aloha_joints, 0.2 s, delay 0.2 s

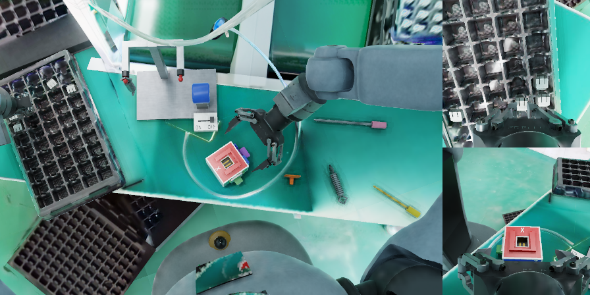R joints -143 -32 72 104 43 11 -39, 311 -113 95, -19 66 -73, 96 27 0, 103. L joints 133 67 -42 -70 28 -26 1, 590 332 34, 21 -1 -98, 6 100 1, 17. Camera 154 -17 1129, 17 -6 -98, -33 -94 0
[2.329, 1.166, -0.725, -1.226, 0.487, -0.451, 0.014, 0.16, -2.488, -0.564, 1.263, 1.812, 0.759, 0.188, -0.680, 0.99]

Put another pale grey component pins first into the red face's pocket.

[2.258, 1.166, -0.706, -1.270, 0.481, -0.473, 0.016, 0.08, -2.490, -0.563, 1.264, 1.813, 0.762, 0.192, -0.681, 1.00]
